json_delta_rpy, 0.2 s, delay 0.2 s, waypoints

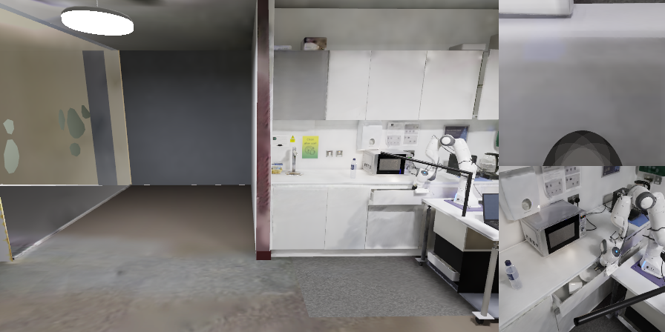R 345 -273 -168, 2 -46 -89, 100 4 0, 0. Camera 2028 2629 789, 2 -98 -21, -100 -2 0

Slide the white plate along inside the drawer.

{"arm": {"position": {"x": -19.6, "y": 3.4, "z": -3.0}, "rotation": {"roll": 0.2, "pitch": 0.8, "yaw": -0.3}}}
